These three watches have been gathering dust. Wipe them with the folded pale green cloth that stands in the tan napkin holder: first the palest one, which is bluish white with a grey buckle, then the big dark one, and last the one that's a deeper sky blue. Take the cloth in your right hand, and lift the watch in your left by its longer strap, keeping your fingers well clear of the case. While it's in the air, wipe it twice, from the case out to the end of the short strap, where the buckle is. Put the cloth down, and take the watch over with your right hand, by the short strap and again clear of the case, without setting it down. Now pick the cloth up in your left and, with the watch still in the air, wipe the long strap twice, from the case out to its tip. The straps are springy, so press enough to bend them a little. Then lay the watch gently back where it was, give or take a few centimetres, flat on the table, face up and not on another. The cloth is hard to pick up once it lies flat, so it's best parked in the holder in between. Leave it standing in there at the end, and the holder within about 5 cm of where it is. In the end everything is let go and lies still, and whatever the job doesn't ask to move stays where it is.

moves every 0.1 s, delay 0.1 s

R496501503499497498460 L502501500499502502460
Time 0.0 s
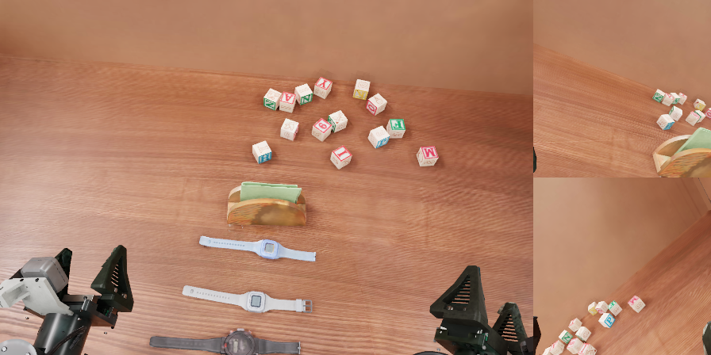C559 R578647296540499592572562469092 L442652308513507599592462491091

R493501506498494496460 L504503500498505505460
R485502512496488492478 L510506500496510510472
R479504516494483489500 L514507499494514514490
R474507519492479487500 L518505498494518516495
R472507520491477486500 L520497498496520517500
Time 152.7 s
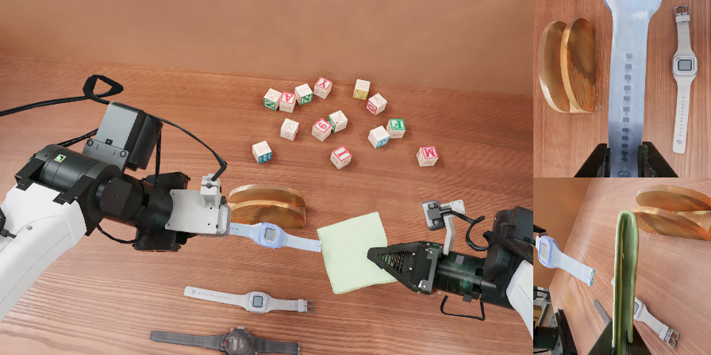C559 R543659313415535538549580535005 L480653319552584515493522403015

R506486507515497497496
R505489506510499499496
R505490507508500500496
R505490507506500501496
R504491505505500501496
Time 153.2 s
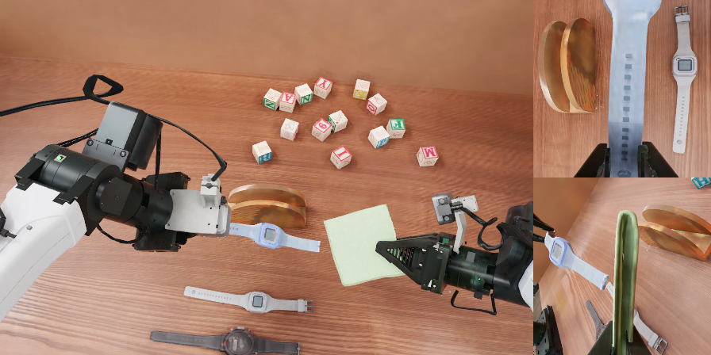C559 R544656313415534539550573546005 L480653319552584515493522403015

R503495504503500501496
hold
hold
hold
R500502500
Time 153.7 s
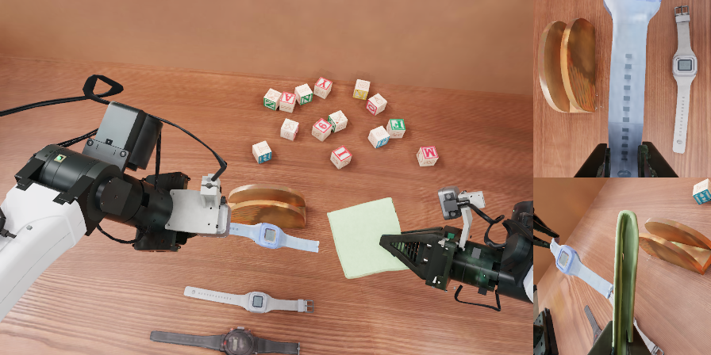C559 R545654315414531541550571550005 L480653319552584515493522403015

R500502500
hold
hold
hold
hold
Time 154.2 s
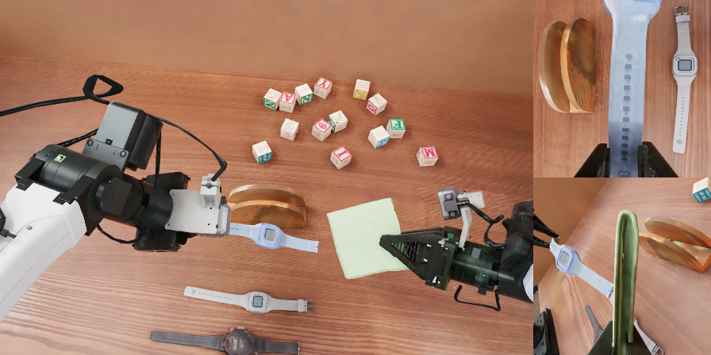C559 R545654315414531541549572549005 L480653319552584515493522403015

hold
R499501502501498497496
R497501504502496494497
R493501508505491488496
R490503510506487483497
R487504511509485480496
R487507511510484479496
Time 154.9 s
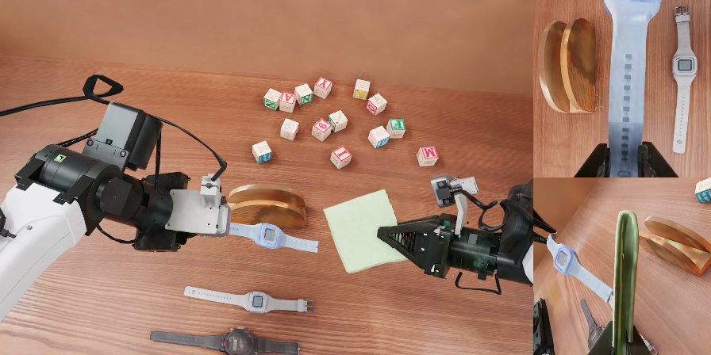C559 R543653318414539534552564557005 L480653319552584515493522403015

R485507511510484478496
R484508512510483478496
R482507513510483478496
R481507513510483479497
R478507514510484479497
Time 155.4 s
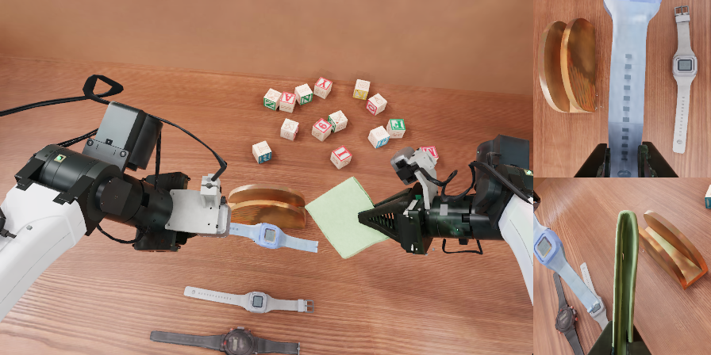C559 R536652324419555522550543575005 L480653319552584515493522403015

R477507514511484480497
R474507515511484480497
R473507516511484480497
R472506517511484480496
R473506517512484480497
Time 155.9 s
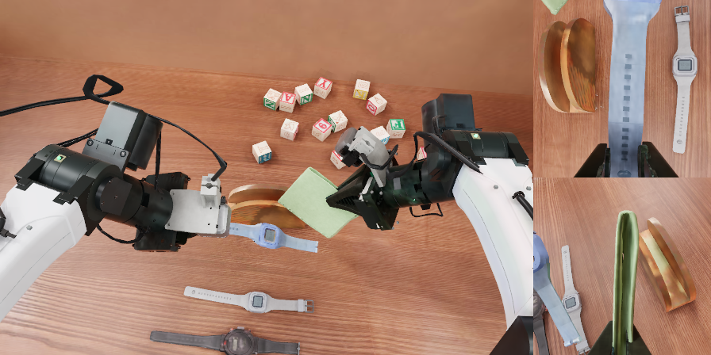C559 R525652330428567515540523589005 L480653319552584515493522403015

R474506517512484480496
R474506517512484480497
R484506512509489485496
R486506512508490486497
R487506511508491486496
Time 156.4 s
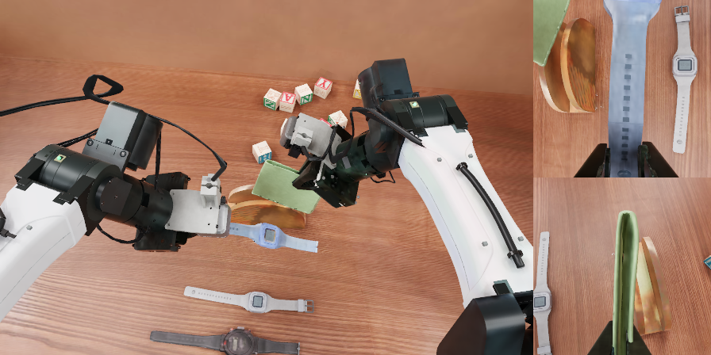C559 R514652336440579512524504597005 L480653319552584515493522403015

R483505512508490487496
R488505507506492490497
R492505507505493491496
R493505506505494491497
R491504506505494491496
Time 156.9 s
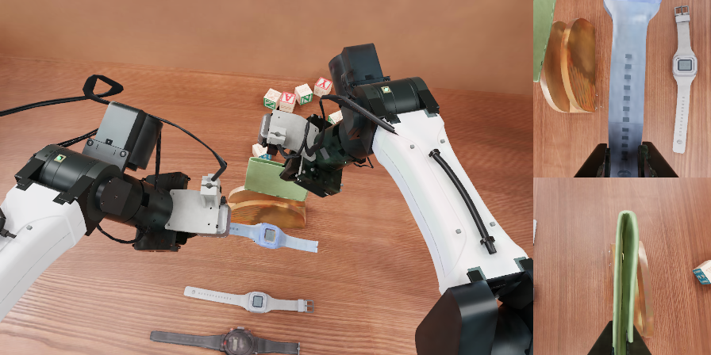C559 R509652340446583512515496599005 L480653319552584515493522403015

R490504505505494492496
R491504505504495492496
R492505505504495493497
R492505505504495493496
R494505503503496494496
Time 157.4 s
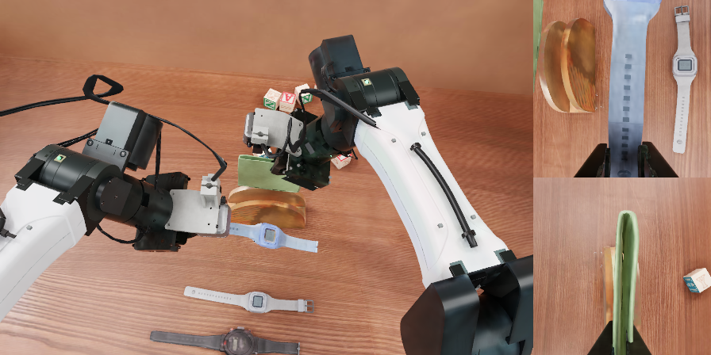C559 R505652342450586513509490599005 L480653319552584515493522403015

R496504501502497495496
R498504500502498496496
R498504500502498496496
R498504500501498496496
R498504500501498497497
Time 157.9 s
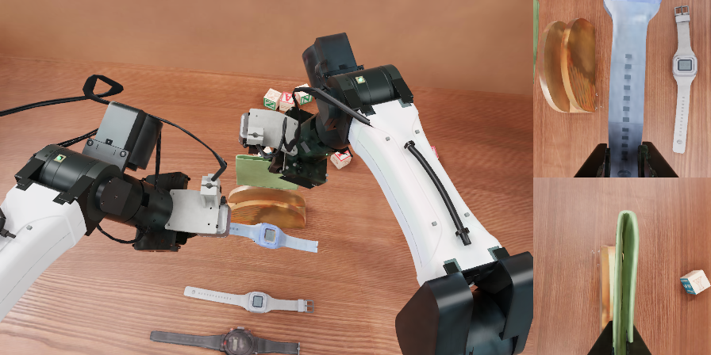C559 R505652343452587513507489599005 L480653319552584515493522403015

R498503500501499497496
R500503500
R500502500
hold
hold
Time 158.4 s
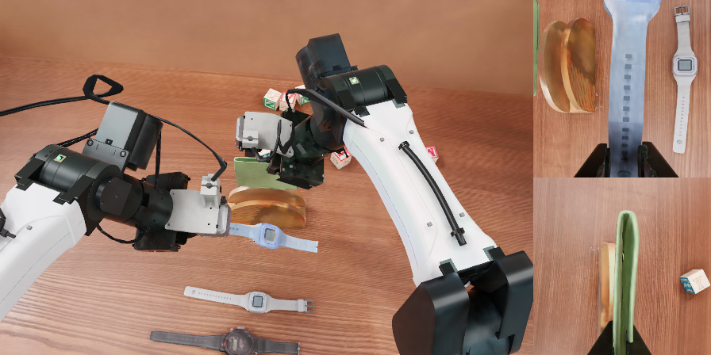C559 R504653343454588514505488599005 L480653319552584515493522403015

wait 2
R499505502499500501497
R499509503498500501496
R499517505495500501496
R499522506493501501496
R499524507493501502496
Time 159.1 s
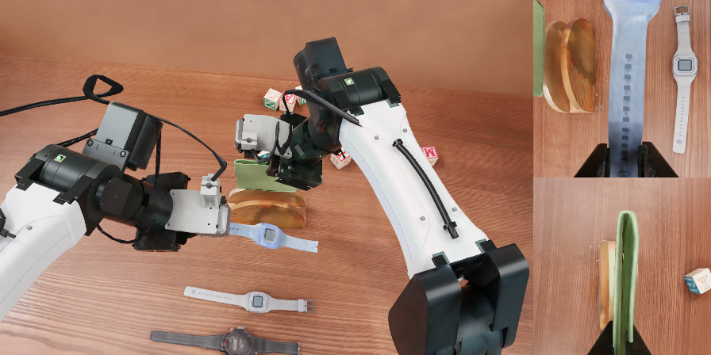C559 R504657344455589511505490599005 L480653319552584515493522403015

R499522505493501503496
R500524502493501503496
R500527500493501503496
R501528500494501503497
R503531498493501502496
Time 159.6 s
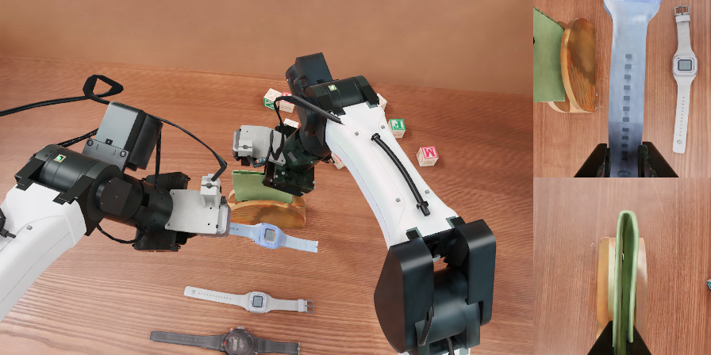C559 R503669345455589504505498600005 L480653319552584515493522403015

R504527497494501502496
R504522496495501502496
R505513496497501502496
R504508497497501503496
R505505497497501502540
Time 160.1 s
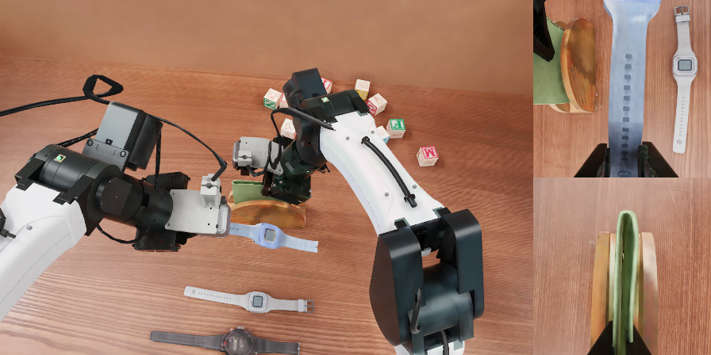C559 R502676345456590501505501600005 L480653319552584515493522403015

R505503497497501502540
R505503498497501502528
R505503498497501502506
R504503497498501502500
R502504496
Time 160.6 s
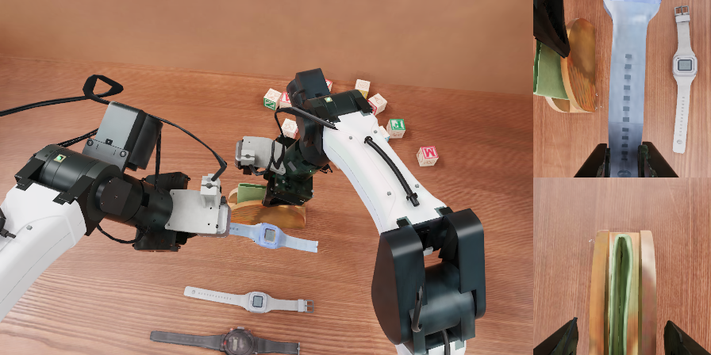C559 R503677345454589500505502600048 L480653319552584515493522403015

R500502497
R499497501
R503485503
R507474505503500501500
R516460500506500503500
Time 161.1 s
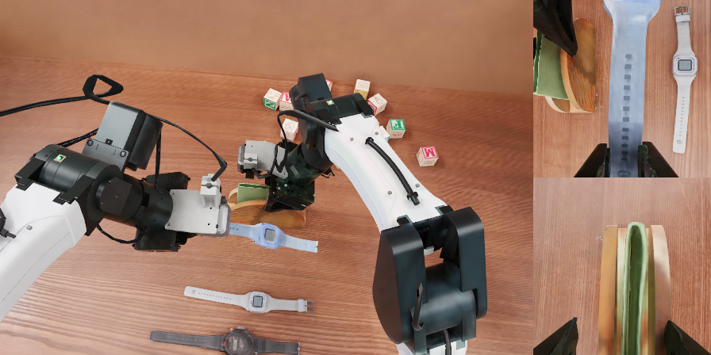C559 R505677343454589497505506600048 L480653319552584515493522403015

R522451494509500505500
R524450480511500507500
R522453470513500509500
R519461466513499510500
R511473475509499508500
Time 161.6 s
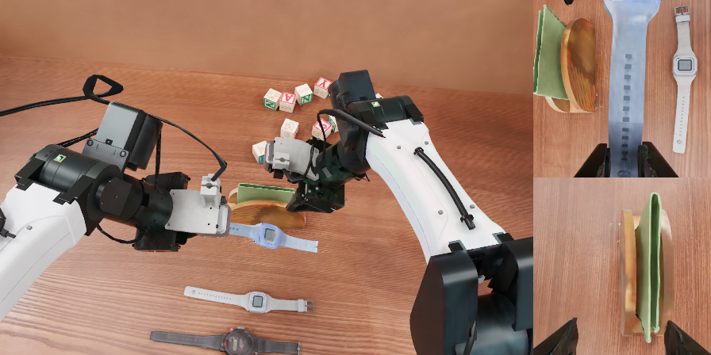C559 R514666337448585505507498600048 L480653319552584515493522403015

R511479475509499507500
R512481471510499508500
R516479465510499508500
R512477475510499507500
R508480479510499506500
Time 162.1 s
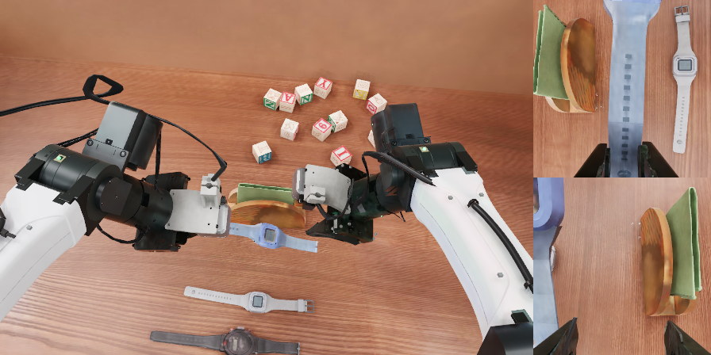C559 R521660324439578514509489599048 L480653319552584515493522403015

R506487481508499506500
R507489480507499505500
R506488484507499504500
R504487486507499504500
R503488489507499503500
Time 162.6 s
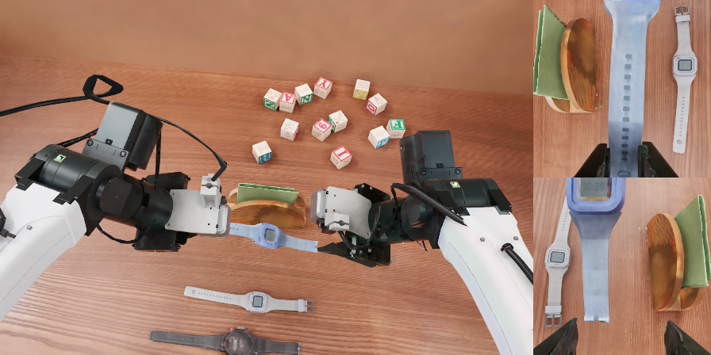C559 R524659318435574518509484598048 L480653319552584515493522403015

R503490490506499503500
R503490491505500502500
R503491491505500502500
R503490491506500502500
R502491494505500502500
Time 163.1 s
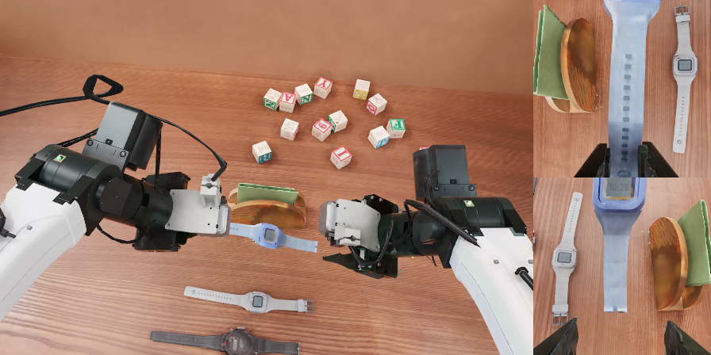C559 R526658315433571521510481598048 L480653319552584515493522403015

R501492496504500501500
R500493498503499500500
R500493498
R500493499
R500493499
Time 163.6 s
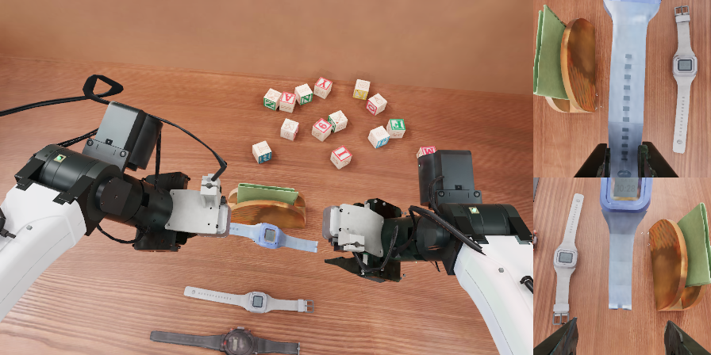C559 R526658314432570522509479597048 L480653319552584515493522403015

R500493499
R500494499
R500497499
hold
hold
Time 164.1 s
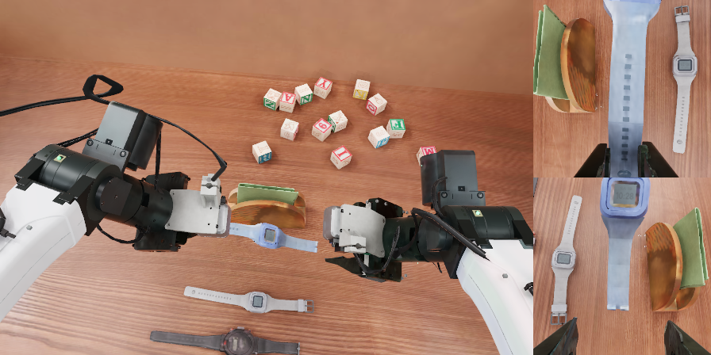C559 R526656314432570523509477597048 L480653319552584515493522403015

hold
R496506500499500501500
R493513499
R488520498
R486523496496501501500
R485522496495501501500
R488520497495502500500
R492518497494502500500
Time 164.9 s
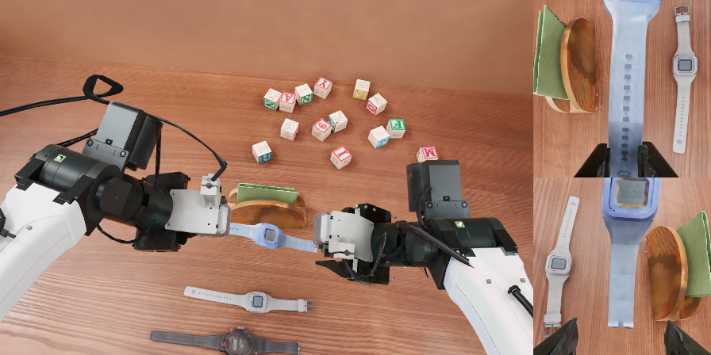C559 R523661314431568525509474596048 L480653319552584515493522403015

R493516499495502499500
R493514502497502499500
R492515503497501499500
R492516503496501499500
R492517503496502498500
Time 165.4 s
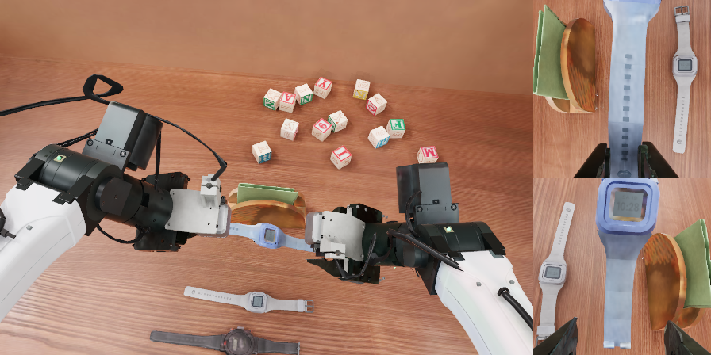C559 R520661315430566526510473596048 L480653319552584515493522403015

R494516501496502498500
R497516499495502498500
R499516498495502498500
R499515499495501498500
R499515499495501498500
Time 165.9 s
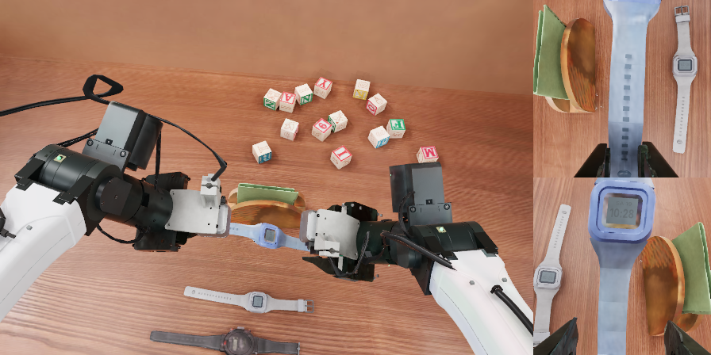C559 R518662316430566527510472596048 L480653319552584515493522403015

R499514499495501498500
R499511499496501498500
R499507499
R500504499
R500502500
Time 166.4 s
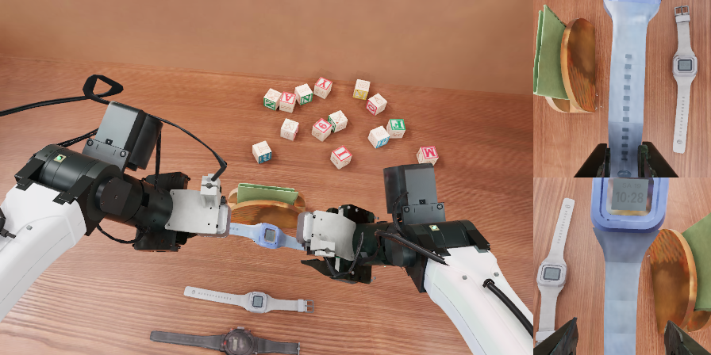C559 R518665316431568525511476596048 L480653319552584515493522403015

hold
hold
hold
hold
R499499500501500500460
R499499500501500500460
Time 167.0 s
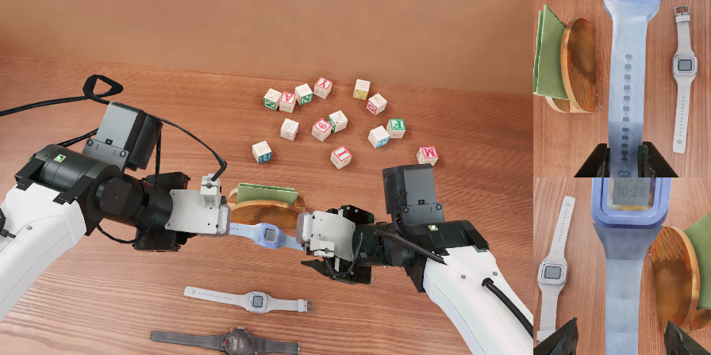C559 R518666316432569524511476597038 L480653319552584515493522403015

R500500499500500500474
R500499499500500500486
R500499499500500500486
R500499499500500500486
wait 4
L500500500500500500534
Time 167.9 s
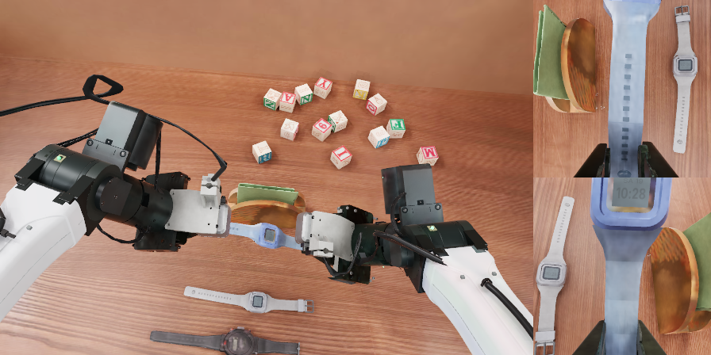C559 R518666316432569525511476596016 L480653319552584515493522403015

L500500500500500500534
L500500500500500500523
hold
hold
hold
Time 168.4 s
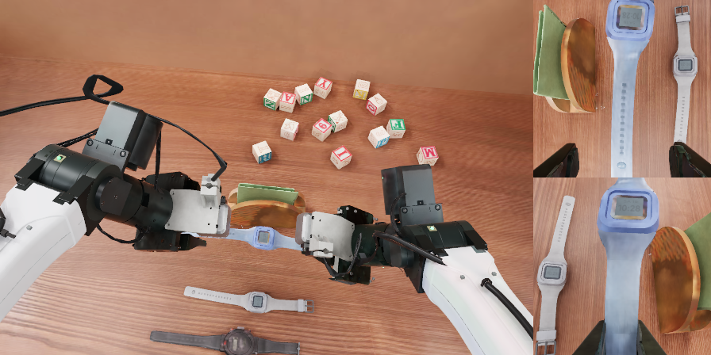C559 R518666316432569524511476597016 L480653319552584515493522403047

L495491499
L489483497
L495483508499499501500
L504486520498500501500
L516500528496500503500
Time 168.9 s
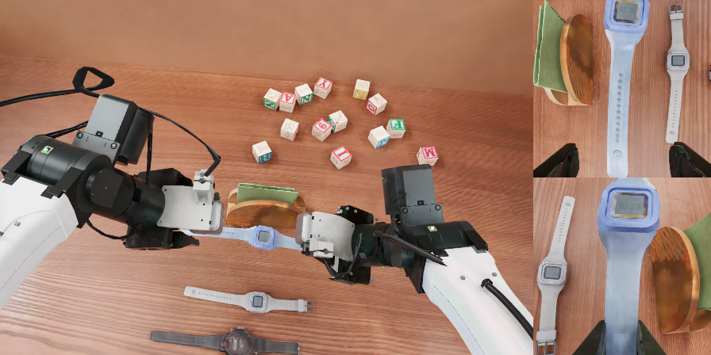C559 R518666316432569525511476597016 L479647320551585514494520402047

L522517531492500505500
L524525529491499506500
L524524530491498506500
L523523530491497506500
L522522529492496506500
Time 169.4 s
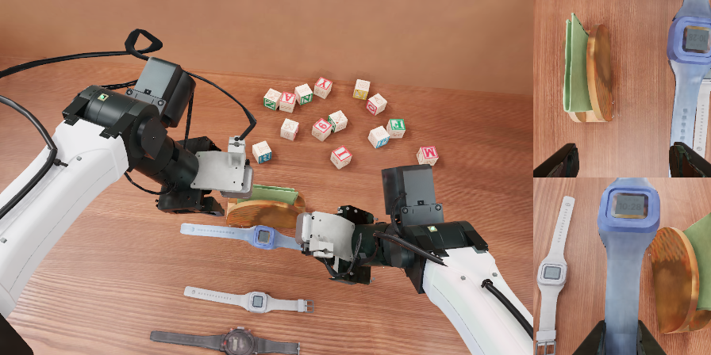C559 R518666316432569525511476596016 L487653331548588506491512401047

L516518521494497505500
L513516517494497505500
L511514515495497505500
L512516516495498505500
L510517512495498505500
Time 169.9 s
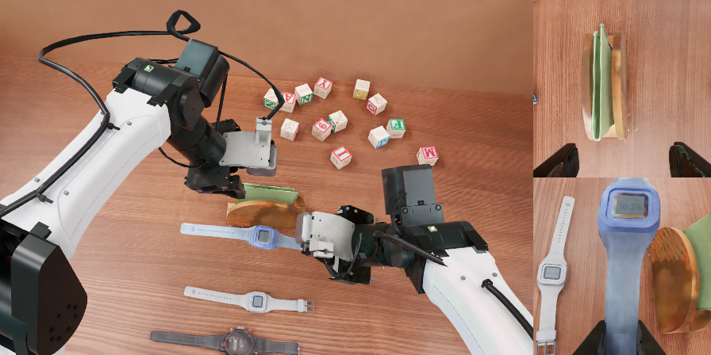C559 R518666316432569525511476596016 L494657340544590501493505400047

L508516511496498504500
L506514509496498504500
L506513508496498503500
L506514508497498503500
L506515507496498504500
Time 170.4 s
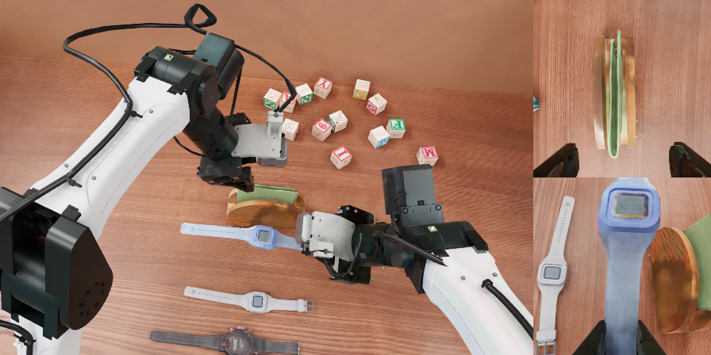C559 R518666316432569525511476596016 L497659344542591499493502400047

L506514506496499504500
L504513504497499503500
L502513502498499503500
L501511501498499503500
L501511501498499503500
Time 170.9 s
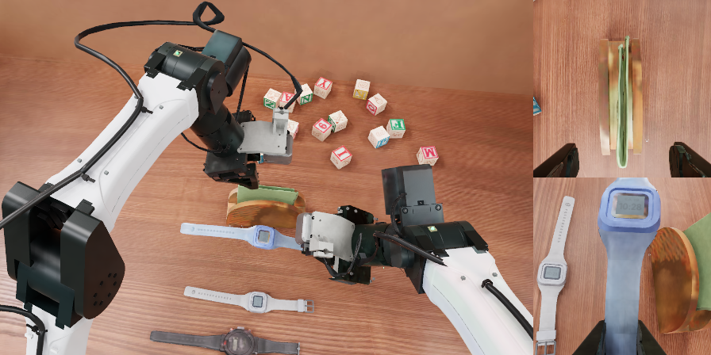C559 R518666316432569525511476596016 L499660346541591497493500400047

L501511501498499503500
L500511501497499502500
L500510500497499502500
L500506500
hold
hold
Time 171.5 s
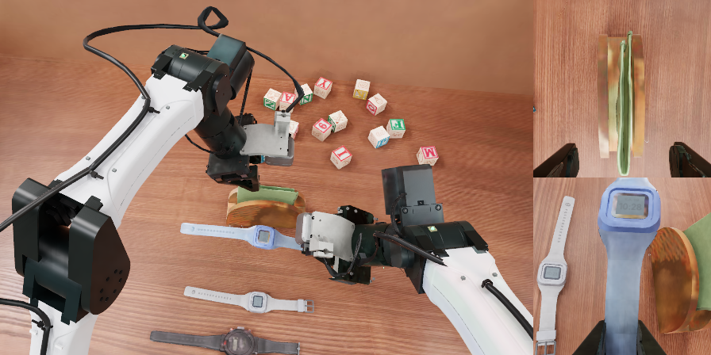C559 R518666316432569525511476596016 L499663346539592496494498400047

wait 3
L502507498
L503514495499500501500
L505527492497499502500
L507535490497498502500
L507533493497498501500
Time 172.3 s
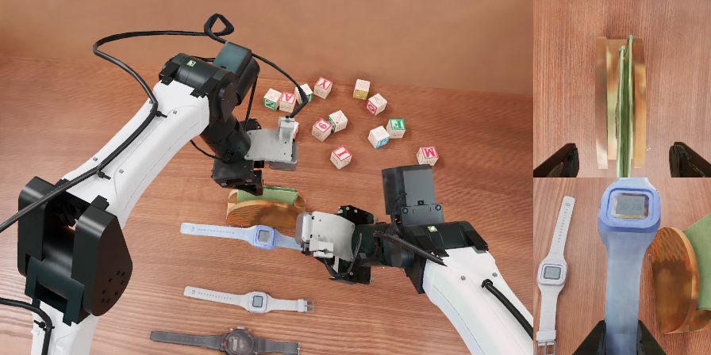C559 R518666316432569525511476596016 L501669346539592496494498400047

L505527493497498501500
L502517496
L499513495
L498510496
L498510496
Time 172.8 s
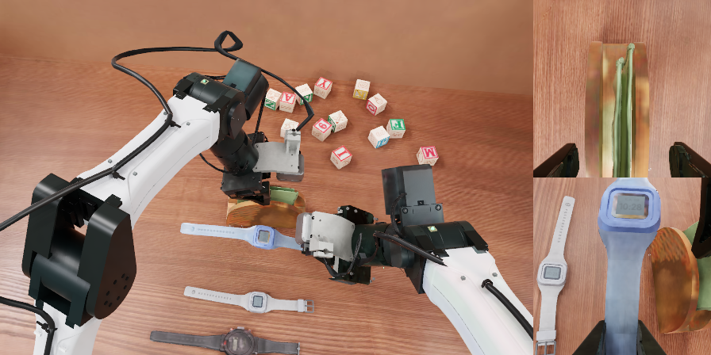C559 R518666316432569525511476596016 L503673345539592496496498400047

L498510496498500501460
L498509496498500501460
L498507497499500501474
L499505497499500501493
L498505497
